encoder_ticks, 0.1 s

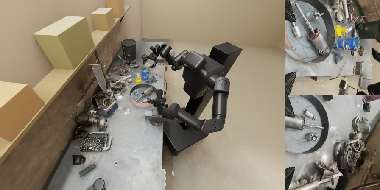R joints 23 -25 -71 -151 5 75 97, 266 -445 281, 74 30 -60, 39 -92 1, 95. L joints -67 43 -68 -108 46 27 -56, 364 -73 220, -29 -82 -50, -94 34 0, 95. Camera 793 544 1060, -30 -61 -74, -90 44 0
2313,1761,1238,325,2110,2903,3150,95,1285,2532,1269,814,2575,2352,1406,95

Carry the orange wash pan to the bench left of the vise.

2334,1760,1233,329,2086,2887,3128,95,1285,2532,1269,814,2575,2351,1406,95
